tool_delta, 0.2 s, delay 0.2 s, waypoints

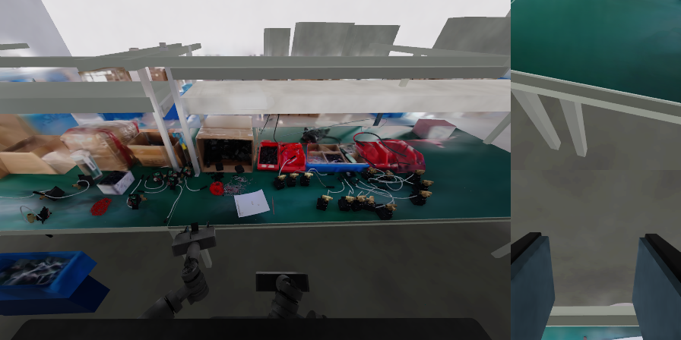R 79 701 251, 0 91 42, -100 0 1, 32. L -258 693 450, -23 50 84, 96 0 27, 82. Base. Camera 787, 0 62 78, 100 0 0

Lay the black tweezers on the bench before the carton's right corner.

R500500500500500500499 L500500500500500500500 B530498500
